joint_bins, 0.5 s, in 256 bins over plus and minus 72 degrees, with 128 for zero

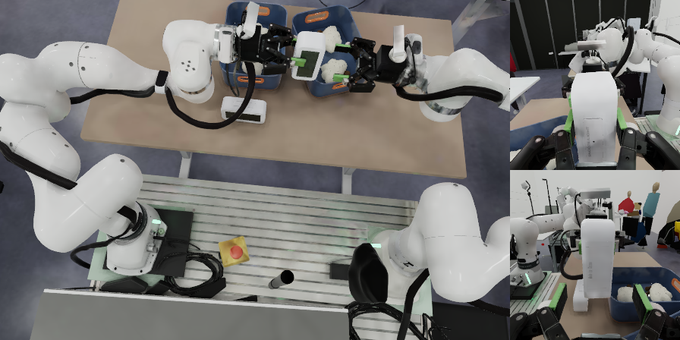R joints 93 -81 -84 -152 23 157 -102, 424 -126 242, 2 100 0, 100 -2 0, 82. L joints 53 87 -94 -142 9 178 78, 422 -44 269, -2 -100 0, -100 2 0, 47. Camera -145 28 987, 32 2 -95, 10 -99 1

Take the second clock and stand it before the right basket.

96 132 129 133 121 92 135 254 128 72 122 132 118 118 102 23
